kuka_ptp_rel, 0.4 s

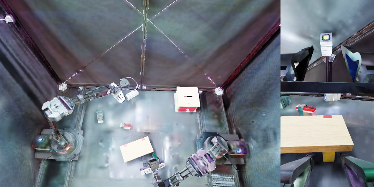R joints 34 40 12 -66 80 144, -47 -47 22, 87 31 -38, 33 -94 -1, 44. L joints 47 13 21 -12 27 20, 335 125 80, 28 -41 -87, 81 58 -1, 62. Camera -226 22 1221, 45 -1 -89, 2 -100 2

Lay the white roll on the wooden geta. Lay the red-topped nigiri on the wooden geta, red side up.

R: PTP_REL {A1 2.17, A2 0.02, A3 -1.28, A4 1.77, A5 1.77, A6 -0.52}
R: GRIP(44.4)
L: GRIP(62.8)
